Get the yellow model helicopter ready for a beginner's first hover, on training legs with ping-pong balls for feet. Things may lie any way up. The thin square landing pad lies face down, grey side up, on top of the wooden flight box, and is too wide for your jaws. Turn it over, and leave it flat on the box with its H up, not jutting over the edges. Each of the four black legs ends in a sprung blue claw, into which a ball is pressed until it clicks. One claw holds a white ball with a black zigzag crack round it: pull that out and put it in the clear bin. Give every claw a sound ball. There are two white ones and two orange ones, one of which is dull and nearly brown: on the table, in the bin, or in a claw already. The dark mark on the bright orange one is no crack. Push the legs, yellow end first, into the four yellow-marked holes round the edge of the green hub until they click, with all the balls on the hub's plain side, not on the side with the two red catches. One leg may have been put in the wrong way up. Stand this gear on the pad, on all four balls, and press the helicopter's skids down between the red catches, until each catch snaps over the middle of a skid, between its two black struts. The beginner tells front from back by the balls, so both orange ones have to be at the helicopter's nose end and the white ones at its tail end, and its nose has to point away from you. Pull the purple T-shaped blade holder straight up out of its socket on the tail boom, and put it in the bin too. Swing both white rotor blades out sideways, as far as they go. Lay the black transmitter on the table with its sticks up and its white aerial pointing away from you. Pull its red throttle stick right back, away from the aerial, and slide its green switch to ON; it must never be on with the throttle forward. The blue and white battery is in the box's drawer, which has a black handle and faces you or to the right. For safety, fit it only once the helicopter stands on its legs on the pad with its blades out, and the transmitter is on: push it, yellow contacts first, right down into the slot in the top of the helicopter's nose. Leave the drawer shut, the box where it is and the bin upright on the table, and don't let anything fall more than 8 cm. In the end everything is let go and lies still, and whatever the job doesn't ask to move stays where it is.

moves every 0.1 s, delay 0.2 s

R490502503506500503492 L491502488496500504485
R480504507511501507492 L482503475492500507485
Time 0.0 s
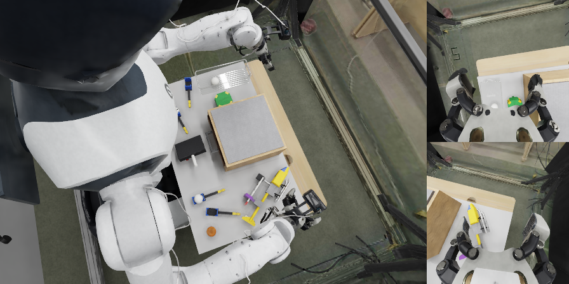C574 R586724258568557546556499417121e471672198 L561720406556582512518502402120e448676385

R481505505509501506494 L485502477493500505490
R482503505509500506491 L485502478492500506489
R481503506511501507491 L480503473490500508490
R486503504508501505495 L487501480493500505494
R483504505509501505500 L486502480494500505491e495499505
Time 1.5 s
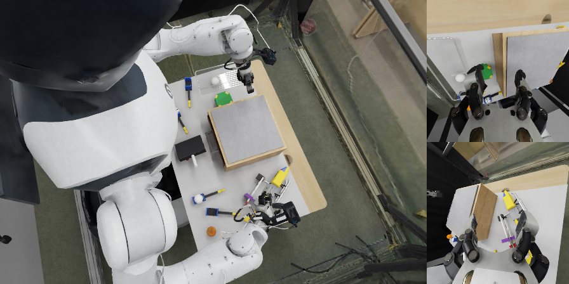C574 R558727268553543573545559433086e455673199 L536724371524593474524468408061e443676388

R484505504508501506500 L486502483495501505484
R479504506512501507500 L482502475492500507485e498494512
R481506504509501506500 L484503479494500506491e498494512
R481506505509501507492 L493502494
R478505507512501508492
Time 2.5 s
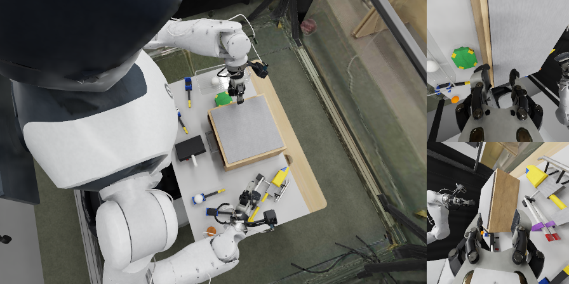C574 R538730274546523586524590463062e446673202 L527726359513592462528460413041e442670398

R472507508514501510500 Le504486518
R481506505508500506500 Le505483521
R484506504507500506492 L500501505
R485503505509501506492
R485505505508501505494
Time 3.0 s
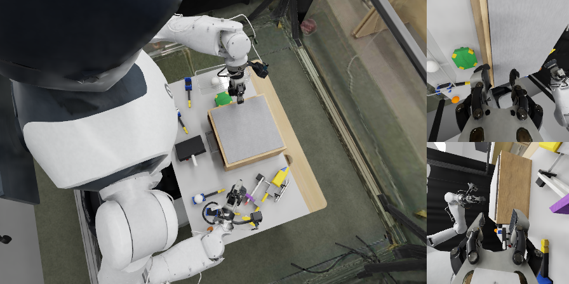C574 R528732277545511589512598482054e443673205 L527725359513592462528460413041e443667402

R487503504507500504490 Le504486515
R489503504506500504491 Le505485516
R492503503504500503495e495503508 L499501504
R493502503504500503500e494503509
R495501501504502503500
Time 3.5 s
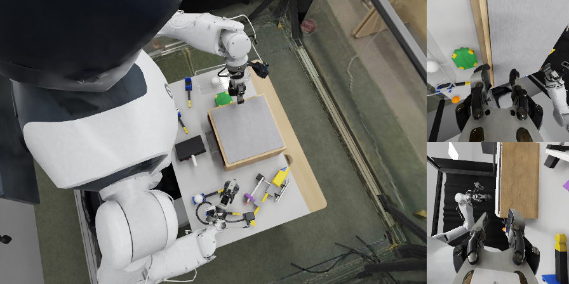C574 R521733279544504590504600493041e442674206 L527725359513592462528460413041e444664406

R495501502504501502500 Le504489510
R493502502504500502500 Le504488511
R495502502503500502500 L500501503
R497501501e495502506
Re495502506
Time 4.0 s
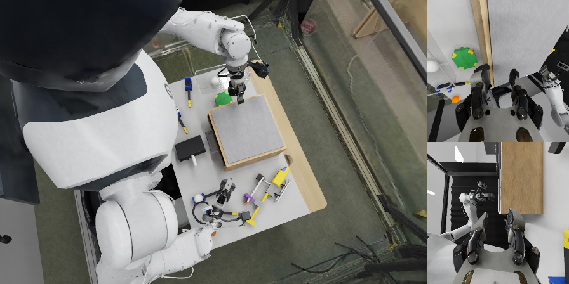C574 R518734280545500589500600500041e441675209 L527725359513592462528460413041e444662408

hold
hold
hold
hold
hold
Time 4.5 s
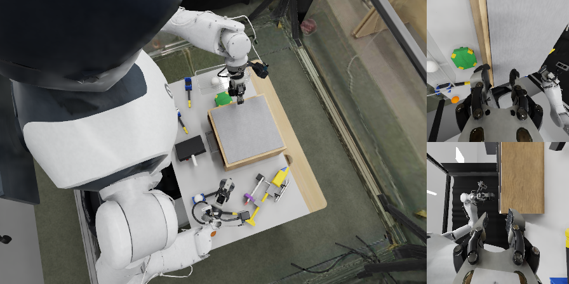C574 R518734280545499589500600501041e440675210 L527725359513591462528460413041e445662408

L501510497
L503520494500501500500
L501520492
L499515494
L501509492
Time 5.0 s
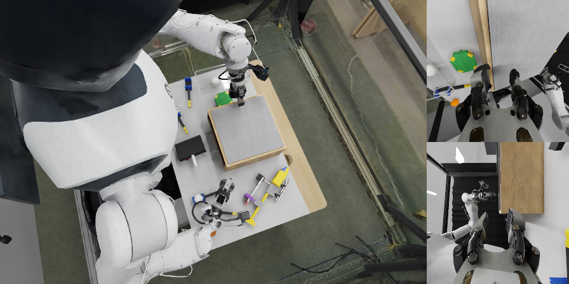C574 R518734280545500589500600501041e440675210 L528731358513592462528460413041e446663406

L502507488
L503503484
L504501483e510500495
L506499483e511499496
L505499486
